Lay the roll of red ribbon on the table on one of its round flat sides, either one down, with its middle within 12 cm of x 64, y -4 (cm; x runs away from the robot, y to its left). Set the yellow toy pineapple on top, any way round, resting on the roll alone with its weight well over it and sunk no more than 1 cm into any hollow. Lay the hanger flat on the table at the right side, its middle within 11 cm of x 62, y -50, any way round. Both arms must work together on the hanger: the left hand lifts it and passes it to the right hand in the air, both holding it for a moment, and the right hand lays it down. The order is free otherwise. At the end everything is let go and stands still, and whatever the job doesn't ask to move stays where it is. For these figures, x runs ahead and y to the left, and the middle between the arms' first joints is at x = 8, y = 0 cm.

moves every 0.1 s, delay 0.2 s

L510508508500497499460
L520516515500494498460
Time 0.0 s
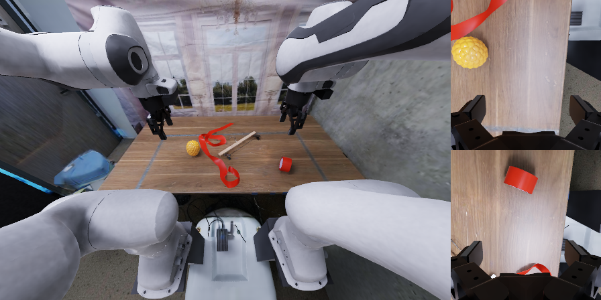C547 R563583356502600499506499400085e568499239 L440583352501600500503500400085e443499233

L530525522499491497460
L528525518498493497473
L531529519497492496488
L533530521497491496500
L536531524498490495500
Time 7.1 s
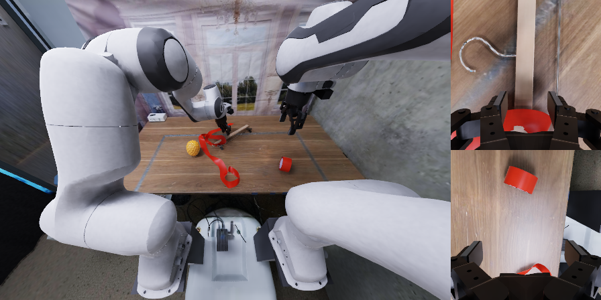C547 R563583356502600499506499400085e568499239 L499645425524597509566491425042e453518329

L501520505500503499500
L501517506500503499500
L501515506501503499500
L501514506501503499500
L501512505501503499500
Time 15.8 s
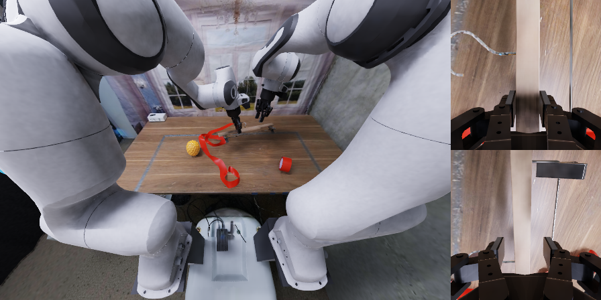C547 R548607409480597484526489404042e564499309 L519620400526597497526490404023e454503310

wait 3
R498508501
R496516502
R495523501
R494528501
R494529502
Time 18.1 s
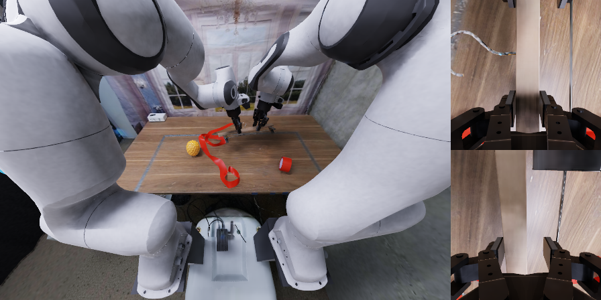C547 R545619405480597483524489404042e562500311 L519620400526597497526490404023e454503310

R499507507
R500503506
R500500505
R501497504
R501497502
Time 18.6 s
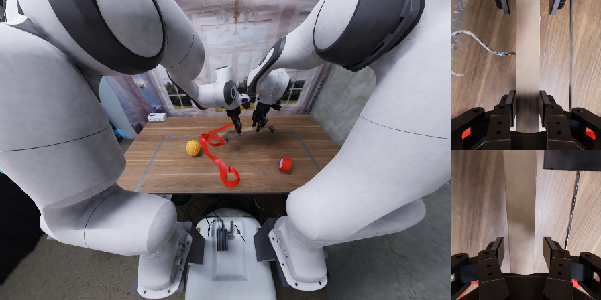C547 R545622406480597484525489404042e562501313 L519620400526597497526490404023e454503310

R501497499
R501498498
R500499497
R500499497
R500499497
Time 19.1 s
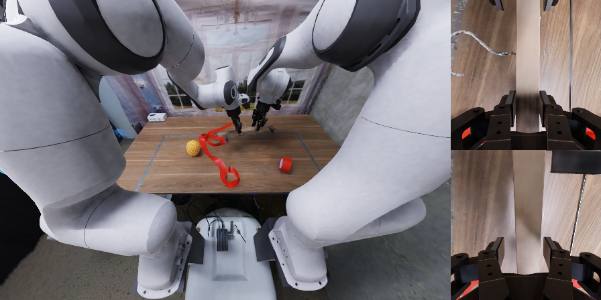C547 R545622408480597485525490404042e562501314 L519620400526597497526490404023e454503310

R500499498
hold
hold
hold
R500499499500500500460
R500499499500500500460
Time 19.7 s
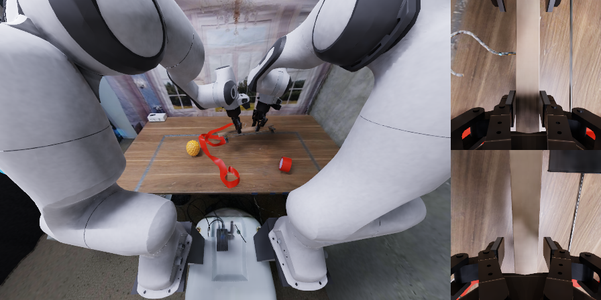C547 R545622407480597484525489404042e562501314 L519620400526597497526490404023e454503310

R500499499500500500460
R500499500500500500474
R500499500500500500477
R500499500500500500477
R500499500500500500477
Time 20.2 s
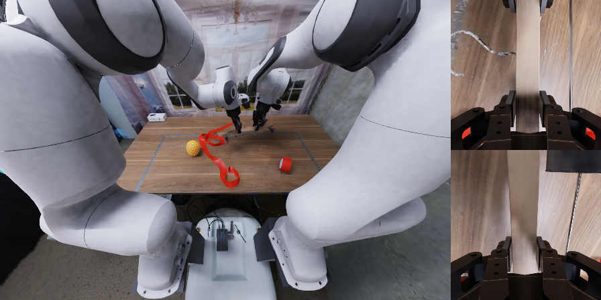C547 R545622407479596483526489404023e562501314 L519620400526597497526490404023e454503310

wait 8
L500500499500500500518
L500500499500500500518
L500500499500500500518
L500500499500500500512
hold
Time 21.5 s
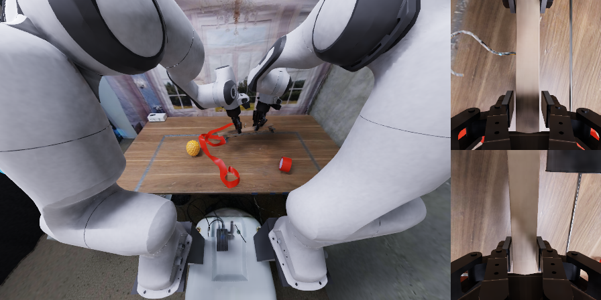C547 R545622407479596483526489404023e562501314 L519620400526597497526490404035e454503310

hold
L500502499
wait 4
L496492498
L492483498
L486469496
L481458495
L484464495
R515500501 L494477492501502498500
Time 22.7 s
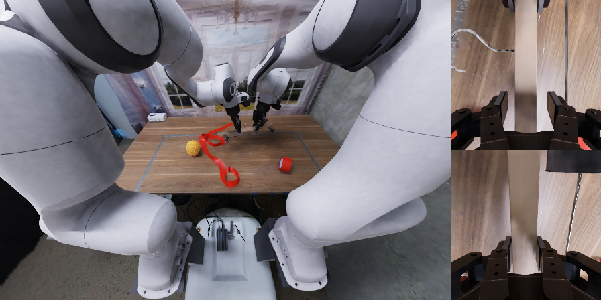C547 R545622407479596483526489404023e562501314 L517616400525597496526489404041e453502308

R530501502 L505491490501503496500
R543501504 L512501487500505494500
R551504504 L516504487500505493540
R553508505 L517503489501505492540
R550511505 L516502492502505492540
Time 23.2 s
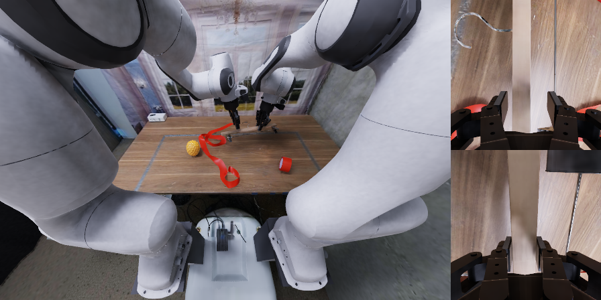C547 R552622407479596484525489404023e564501314 L515609397525597496525490404042e452499302

R548515506 L518503491502505492531
R547519507 L520505491503506492518
R547523509 L521506490503506492506
R548525510 L523508490502506491500
R549526511 L523509490502506491500
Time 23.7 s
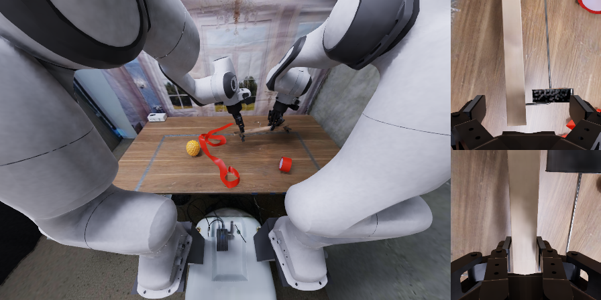C547 R570623408478596485524490403023e569502315 L521611393530595495519489402085e453498302

R549525511 L523509492502506491500
R550525511 L524511493502506491500
R551524510499498499490 L525512493502506491500
R550524510 L526513494502505491500
R551524510 L527514495502505491500
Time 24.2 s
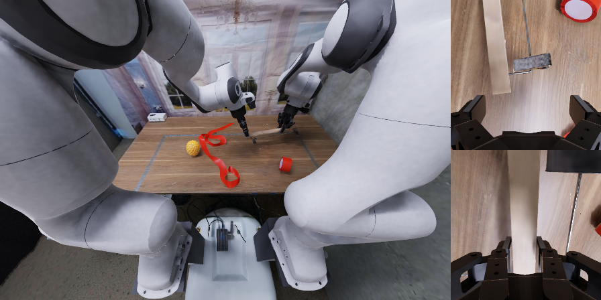C547 R587628409478596485524491403023e573506320 L528613387536593493511489401085e453499302

R550524510 L527515495502505491500
R549524510 L527515495502506491500
R550525510 L527515495502506491500
R550525511 L527515495502506491500
R550525511 L527515495502505491500
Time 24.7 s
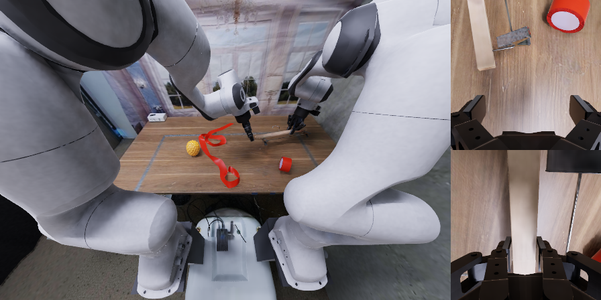C547 R605633411477596485524491403023e579510325 L535617382542590492503489401085e455499303

R551525511 L527515495501505491500
R551525510 L527515495501505491500
R550525510499497499490 L526514496502505491500
R542535509 L528515495502505491500
R534545508 L529516495502505490500
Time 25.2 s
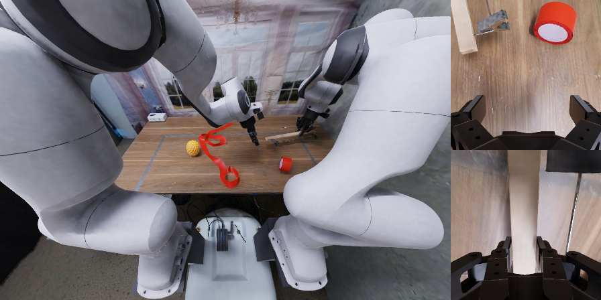C547 R622639412477596486524491403023e586517331 L543621378547587489495490401085e456501307

R523545507 L526514496502505491500
R514543508 L529516495502505491500
R508537509 L531517494502506490500
R505529510 L535518493501507489500
R504522509 L538519493501507488500
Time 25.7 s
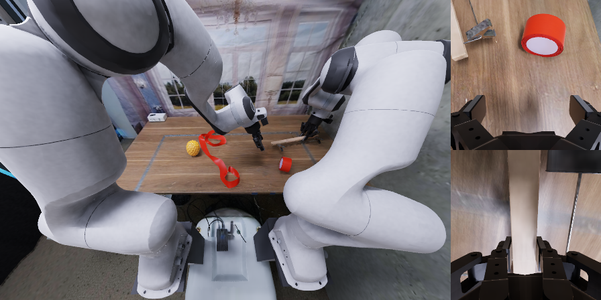C547 R631649412477596483525489404023e591525336 L551625373552584486487492401085e458504310

R504517509 L540519494501507488500
R504515508 L541519496501506487500
R504513508 L532514501501504490500
R504513507 L529513503501503490500
R504513507 L527512504501503490500
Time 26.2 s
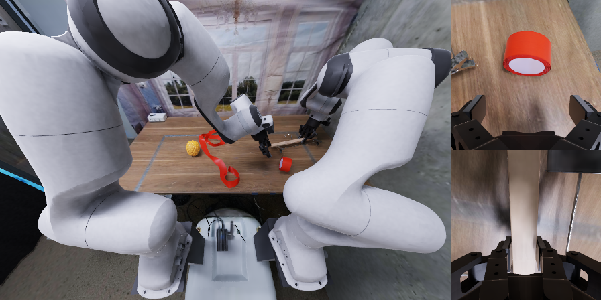C547 R631654413478596483525489404023e592528338 L561630365558579481476494403085e459508316

R504513507 L527511503501503490500
R504513507 L522509505501502492500
R504513507 L520509506501501493500
R504512506 L518508507501500493500
R503509504 L518508506501500493500
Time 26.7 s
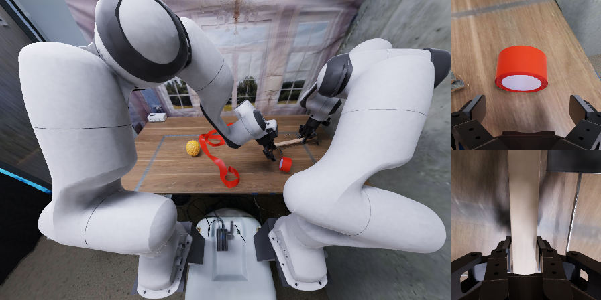C547 R632654413478596483526489404023e592529338 L568633362561576478470496405085e461512321

R502504503 L518508505500500493500
R501501501 L517509505500500493500
L517509506500500493500
L517509507500500493500
R500501499500501501519 L514507508500500494500
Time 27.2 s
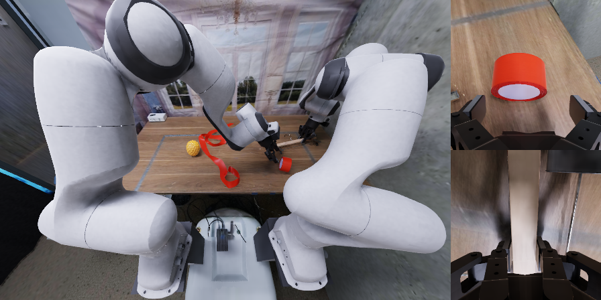C547 R633657414478596484526490404023e592531339 L571634360563574477468498405085e461514323

R500501499500501500519 L512506510500499495500
R500501499500500500519 L510505510501498495500
R499501500500500500512 L509504510501498496500
L508504510501498496500
L508504509500498496500
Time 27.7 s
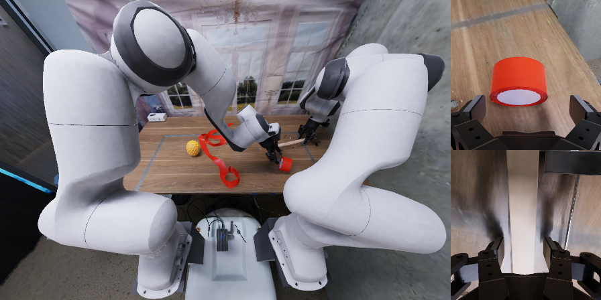C547 R633657414478596484526490404042e593531339 L573635360564573476467498406085e462516325

L507505508500499496500
L506504506
L504503504
L502501502
hold
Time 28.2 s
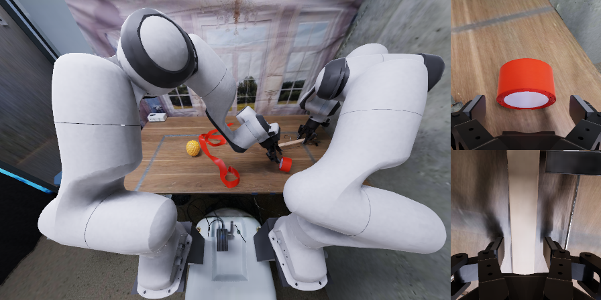C547 R633657414478596484526490404042e593531339 L575637362567571477468500405085e462518327

L499497499
L498497498
L498498498
L497498499
L497499499
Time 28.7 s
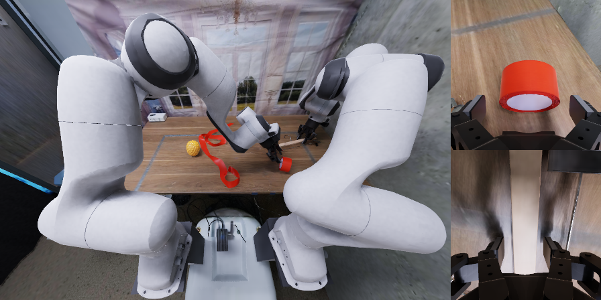C547 R632657415478596485526490404042e593531339 L576637362568570477468500405085e462519328

L497499499
L497499499
L497499499
L497499499
L497499499
L497499499
L497499498
L497500498
L497500498
L498501498
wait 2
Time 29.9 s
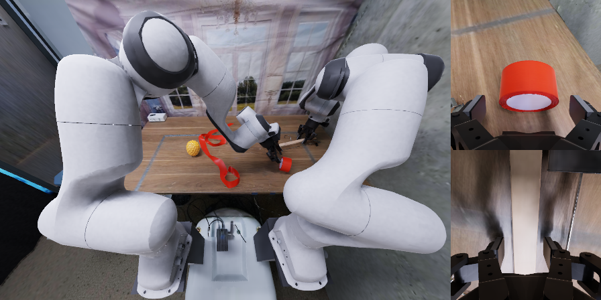C547 R632657415478596485526490404042e593531339 L575636362567570477468500405085e462519328

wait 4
R501493498 L509502497
R500485498 L518505494
R500473498 L526508492
R500460498 L533511491
R501449496 L531517495
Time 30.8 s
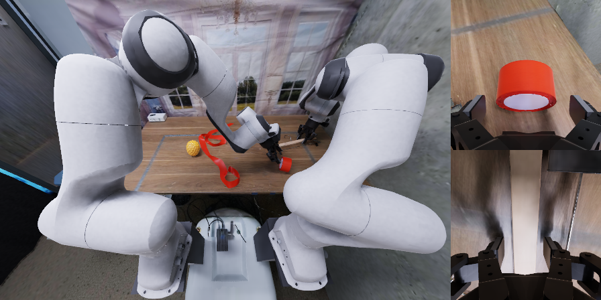C547 R632657415478596485526491404042e592531339 L576637361567571477467500406085e462519327

R501442493 L528522500499497500500
R501440489 L522527504498497499500
R501442485 L519529506498497499500
R500445482 L518528507498497498500
R500450481 L518525507499498498500
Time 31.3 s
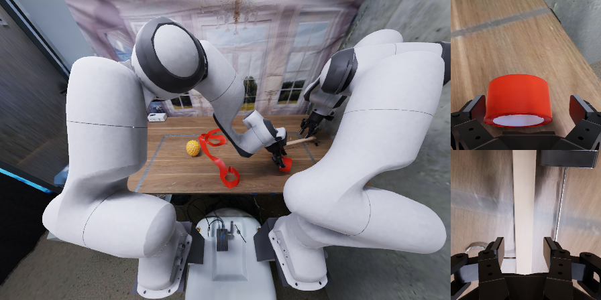C547 R633643416476596486526492404042e591525335 L581640357565572477466501406085e467521327

R500460483498500498500 L517520506
R500465484498500498500 L516517505
R500469485497500498500 L515516505
R500472486497500497500 L515515505
R501474487498500497500 L514515505
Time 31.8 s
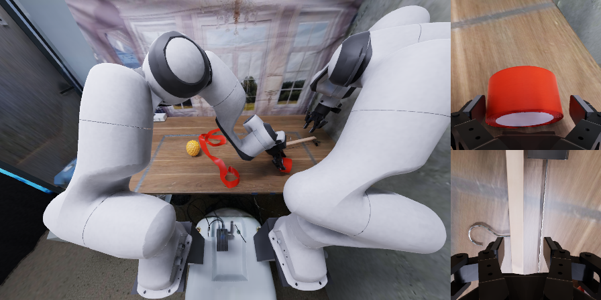C547 R633630413476596486526493404042e590518330 L582645357566572477468499405085e468525330

R501476487498500497500 L514515505
R500479487498500498500 L514514506
R500482488498500498500 L514516506
R500485489498500498500 L515517505
R501487489498500497500 L514517505
